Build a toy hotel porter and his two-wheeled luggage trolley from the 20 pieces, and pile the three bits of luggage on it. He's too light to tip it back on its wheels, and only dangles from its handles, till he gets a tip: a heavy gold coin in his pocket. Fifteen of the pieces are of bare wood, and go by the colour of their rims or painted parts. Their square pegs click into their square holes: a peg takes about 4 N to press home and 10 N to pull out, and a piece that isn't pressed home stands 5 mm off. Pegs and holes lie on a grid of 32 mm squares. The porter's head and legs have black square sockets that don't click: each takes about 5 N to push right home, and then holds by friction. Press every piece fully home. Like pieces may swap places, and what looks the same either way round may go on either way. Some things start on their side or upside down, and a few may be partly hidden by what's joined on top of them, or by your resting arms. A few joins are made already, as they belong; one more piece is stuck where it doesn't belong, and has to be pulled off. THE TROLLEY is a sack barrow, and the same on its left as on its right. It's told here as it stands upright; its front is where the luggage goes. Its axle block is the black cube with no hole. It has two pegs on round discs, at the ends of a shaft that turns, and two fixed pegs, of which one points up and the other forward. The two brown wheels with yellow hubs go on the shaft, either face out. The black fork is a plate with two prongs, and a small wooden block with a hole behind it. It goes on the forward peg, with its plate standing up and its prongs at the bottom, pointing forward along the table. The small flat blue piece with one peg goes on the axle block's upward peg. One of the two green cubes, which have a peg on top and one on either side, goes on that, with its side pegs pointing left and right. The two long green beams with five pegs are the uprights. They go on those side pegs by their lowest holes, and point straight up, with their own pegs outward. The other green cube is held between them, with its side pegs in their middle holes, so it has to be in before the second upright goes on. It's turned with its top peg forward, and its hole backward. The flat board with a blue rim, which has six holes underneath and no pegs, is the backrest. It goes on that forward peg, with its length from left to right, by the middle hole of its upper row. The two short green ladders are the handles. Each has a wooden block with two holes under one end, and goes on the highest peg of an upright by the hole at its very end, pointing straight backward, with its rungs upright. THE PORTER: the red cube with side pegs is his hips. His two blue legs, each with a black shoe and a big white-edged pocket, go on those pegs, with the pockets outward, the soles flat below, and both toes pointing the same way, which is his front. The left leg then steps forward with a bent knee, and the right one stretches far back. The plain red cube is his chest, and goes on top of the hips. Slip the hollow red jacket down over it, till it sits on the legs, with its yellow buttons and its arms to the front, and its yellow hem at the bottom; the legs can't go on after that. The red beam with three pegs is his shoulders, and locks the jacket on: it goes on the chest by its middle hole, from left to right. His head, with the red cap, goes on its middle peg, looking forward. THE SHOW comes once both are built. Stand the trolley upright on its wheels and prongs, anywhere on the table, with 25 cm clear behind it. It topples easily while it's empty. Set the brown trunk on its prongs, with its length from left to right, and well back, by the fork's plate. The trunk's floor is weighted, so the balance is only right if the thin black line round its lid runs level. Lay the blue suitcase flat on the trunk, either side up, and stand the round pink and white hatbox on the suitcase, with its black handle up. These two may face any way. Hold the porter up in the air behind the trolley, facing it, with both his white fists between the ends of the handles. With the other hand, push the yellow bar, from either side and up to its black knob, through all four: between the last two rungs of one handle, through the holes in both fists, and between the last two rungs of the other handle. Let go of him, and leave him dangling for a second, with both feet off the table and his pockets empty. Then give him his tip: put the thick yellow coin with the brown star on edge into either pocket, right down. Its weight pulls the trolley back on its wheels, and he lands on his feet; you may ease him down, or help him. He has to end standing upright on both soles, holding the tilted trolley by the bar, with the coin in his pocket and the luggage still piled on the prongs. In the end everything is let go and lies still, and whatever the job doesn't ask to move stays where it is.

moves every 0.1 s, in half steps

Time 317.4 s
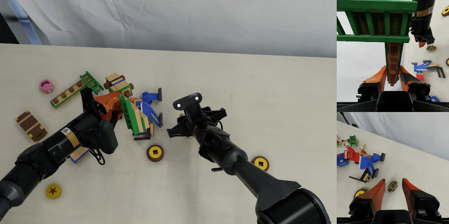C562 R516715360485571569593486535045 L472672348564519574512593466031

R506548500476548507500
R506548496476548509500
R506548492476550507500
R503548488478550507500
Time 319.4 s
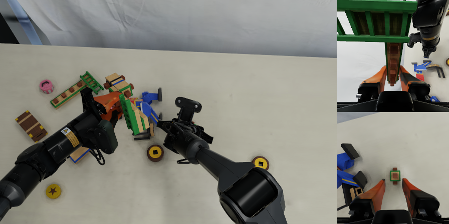C562 R514733355517586548596498471045 L472672348564519574512593466031

R508506498
R504504500
hold
hold
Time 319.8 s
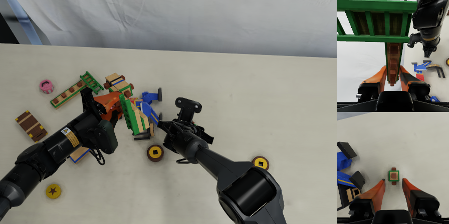C562 R515734355518586547595496471045 L472672348564519574512593466031

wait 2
R504510504
R507520510
R507526516
R507526518
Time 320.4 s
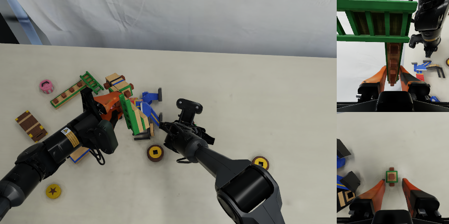C562 R517737356520587545595493470045 L472672348564519574512593466031

R501520520
R499516518504496504500
R497508516504496504500
R497508514504498504500
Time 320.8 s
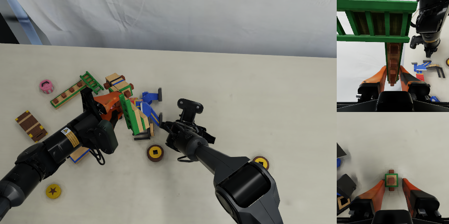C562 R517740357520587546595493471045 L472672348564519574512593466031

R497510512
R497512514
R497510514
R497506514
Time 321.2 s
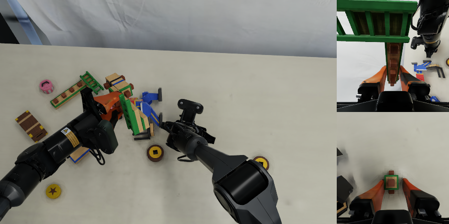C562 R518742358520587546595493471045 L472672348564519574512593466031

R497502510
R494500508
R494498508
R494498508
R496498508502498504460
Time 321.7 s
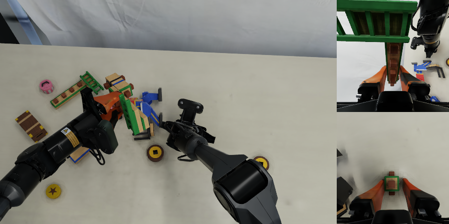C562 R518742359520587546595494471038 L472672348564519574512593466031

R496498506502498504460
R498500504502498502469
R498500500502500500470
R500500498500500500470
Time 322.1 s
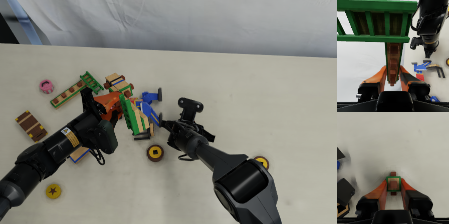C562 R517742360518586547596496471031 L472672348564519574512593466031

R502502496500500500470
R500502496
hold
R502502496
R502502496
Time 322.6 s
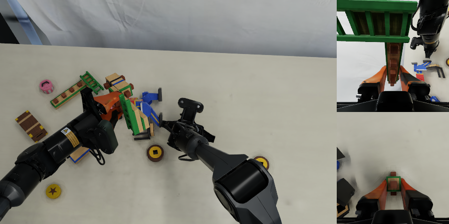C562 R517742360518586547596496471031 L472672348564519574512593466031

hold
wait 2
R502478496
R504458494
R517440481
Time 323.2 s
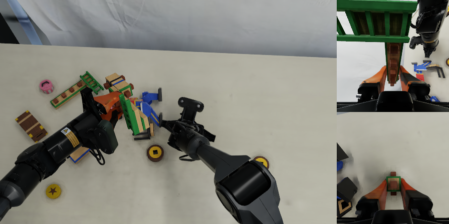C562 R517739359517586548596497472031 L472672348564519574512593466031

R530430468
R542434460498500498490
R537446472500488496490
R527454485504474494490
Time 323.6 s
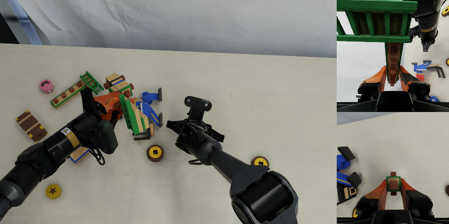C562 R522729354516585549597496477031 L472672348564519574512593466031

R510464501508462494490
R495468514512454493490
R485468521514450493490
R483466523516450493490
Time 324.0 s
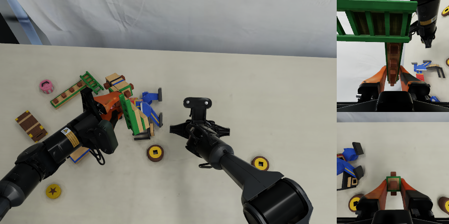C562 R522725355506583556600493500031 L472672348564519574512593466031

R483466521518452491490 L506502496494502492490
R483464519520452491490 L513506489487504485490
R483464517519452489490 L519508483477506477490
R483462515521452489490 L525512477470508472490
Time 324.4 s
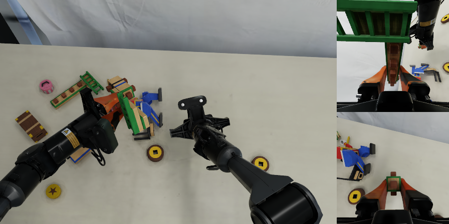C562 R520721357494578563596487526031 L473672347566519573519589459031

R483460513521454489490 L529516474466508468490
R483460511523454489490 L529518472464510468490
R482458509525456489490 L530518470462510468490
R480458507525456489490 L530522470460510468490
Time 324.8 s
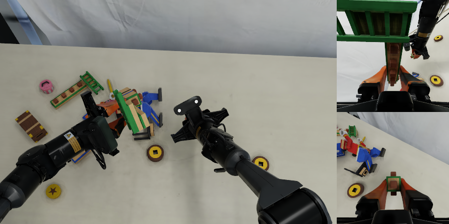C562 R518716358482571568585477547031 L476672343572519567533575443031

R482456505525458487490 L530524470458510470490
R486456505527458487490 L530526468456510472490
R484456501529458486490 L530528468456510472490
R480454499531458488490 L528528466455510474490
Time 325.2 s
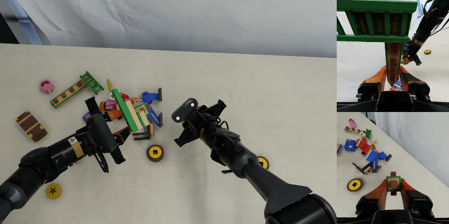C562 R515711359470565570569463563031 L480674339577520560542555428031

R480454495533460488490 L526528467455510474490
R482454495534462490490 L526526467455510476490
R484452495536466490490 L526528467455510476490
R484450493535466488490 L526528465453510478490
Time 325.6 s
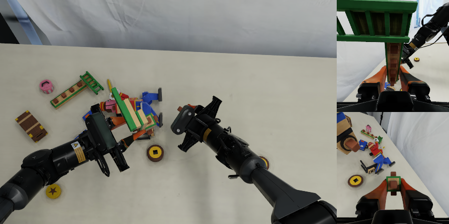C562 R512706357458556572550448569031 L483676334582522552545531416031

R483450489537464486490 L524528465453510478490
R483448489536466490490 L524526463453510480490
R485448485538466490490 L522526465453510482490
R485448483537466488490 L520526465455510482490
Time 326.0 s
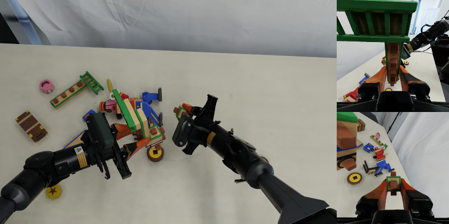C562 R510699354448546572532433567031 L486678329587523544544504410031

R485450481539468488490 L525522477465508488490
R485448479539468488490 L531520486474506491490
R485450475541468488490 L526516495486504497490
R487448475541470488490 L516510501492504498490
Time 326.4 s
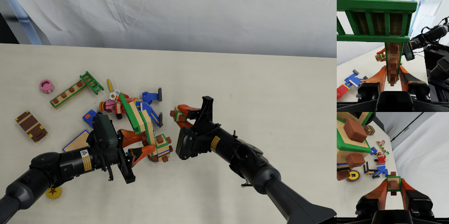C562 R508693350438537569514418556031 L489680326589525538541490409031

R489450473544472490490 L508504506
R488448471544472490490 L506502506
R490448468544474490490 L506504504
R490448466546474490490 L504504504
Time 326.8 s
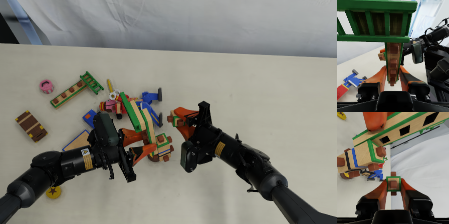C562 R505687345429527565500407538031 L489680327589525538541489410031

R490450464546474492490 L504504502
R492452462546476492490
R488454465540480494490
R484458469532486496490
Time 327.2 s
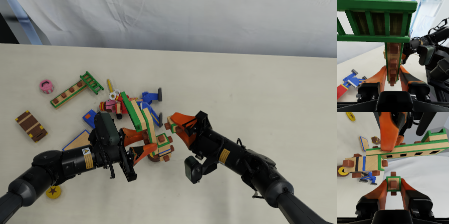C562 R504681339422517560491402516031 L490681327589525537541488409031

R485464475524490499490
R487472483518492501490
R485476489510496503490
R484478493506498504490
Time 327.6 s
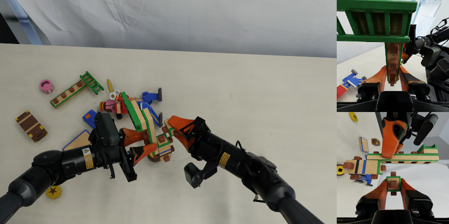C562 R502678336419514557488401508031 L490681327590525537541488409031

R484478495504500506490
R486480497
R488480499
R488482501
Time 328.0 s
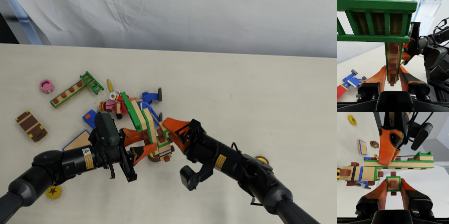C562 R499677334418513556489401506031 L490681327590525537541488409031

R494486504
R498488506
R500488508
R500488508
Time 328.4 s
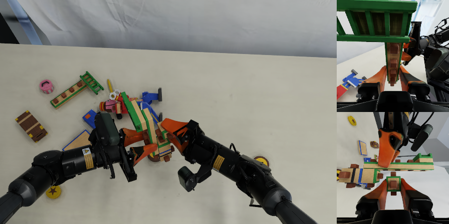C562 R498677334418513556489401506031 L490681327590525537541488409031

R500488508
R502488508
R502488508
R500490504
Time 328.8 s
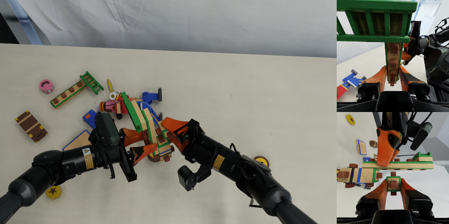C562 R498676334419512558490401507031 L490681327590525537541489409031

R500492504
R498492502
R498494502
hold
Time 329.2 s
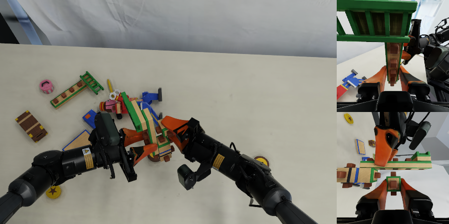C562 R498675335419512558490401506031 L490681327590525537541489409031

hold
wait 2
R500498496498502502490
R500494492498502504490
R497494490
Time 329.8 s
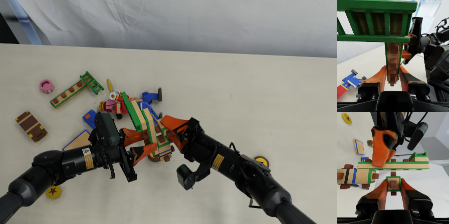C562 R498674334419510558492401506031 L490681327590525537541489409031

R498500492
R500506494
R502510496
R502510496
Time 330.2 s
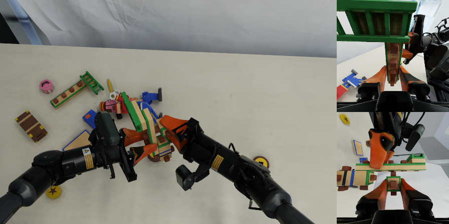C562 R497673334420509559492400506031 L490681327590525537541489409031

R502510496
R502510496
R502510498
R502508498
R502504500
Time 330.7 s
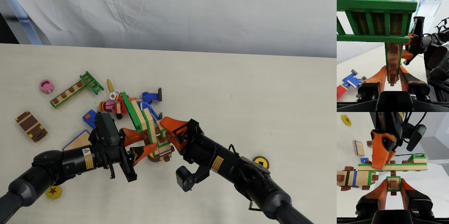C562 R498674333420510559492401506031 L490681327590525537541489409031

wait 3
R500500500
R500502500
R498502498
R496502498
R496500498
R494500498
R492500498
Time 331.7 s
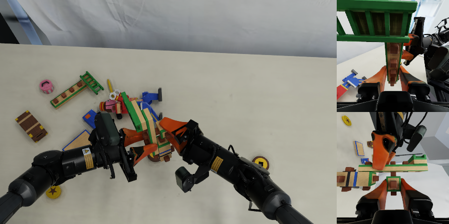C562 R497674333420510559492401507031 L490681327590525537541489409031

R492500498
R494500498
R496500498
hold
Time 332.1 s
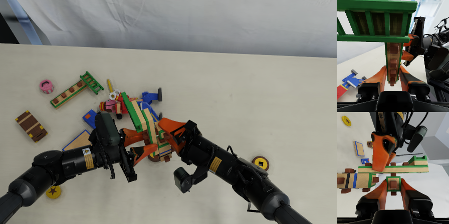C562 R496674333420510559492401507031 L490681327590525537540489409031

hold
R496500498
R492500496
R483494487502496502490
R477486477506492506490 L500500500
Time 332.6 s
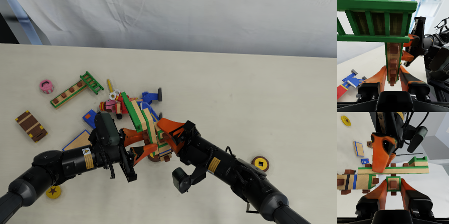C562 R496674332420510559492401507031 L490681327590525537540489409031

R462476460508482508490 L502498500
R451470447513474509490 L504496500
R453468448513474509490 L502496500
R457470452511476511490 L502496502
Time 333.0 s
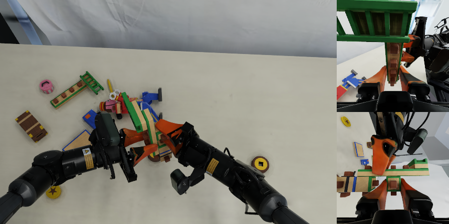C562 R495674332420510559492400506031 L490681327590525537540489409031

R457470452511478511490 L502496502
R457470454511478511490 L502496502
R457470454511476509490 L502496502
R468476466506482508490 L500496502
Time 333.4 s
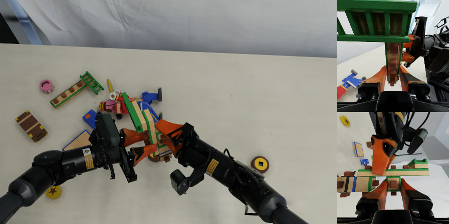C562 R495674332420510559493400506031 L490681327590525536540489409031

R475480473504486506490
R481484481504490506490 L500498502
R485486485502492504490
R487488489502494502490 L498498502
R492492492
R494494496500496502490
R494494496
R498496500500500500490 L498500504
R502498504498502500490 L498500504
R502498504
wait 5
L498498500500498500516
L498498500500498500516
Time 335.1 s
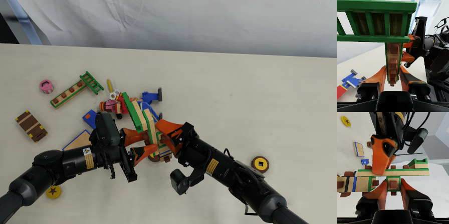C562 R495675332420511560492401507031 L490681327590525537540489409039

L498498500502498500513
R496494498 L498502498
R496492498 L498504496
R498492498 L498506496
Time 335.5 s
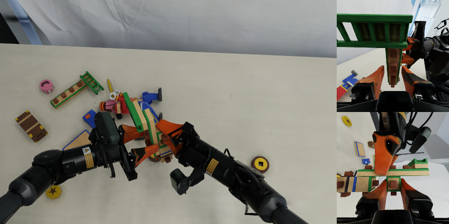C562 R495675332421512560492401508031 L490680327590524537541488409046

R498492500 L498506498
R498494498 L498508498
R496494498 L498508498
R498494498 L498506500
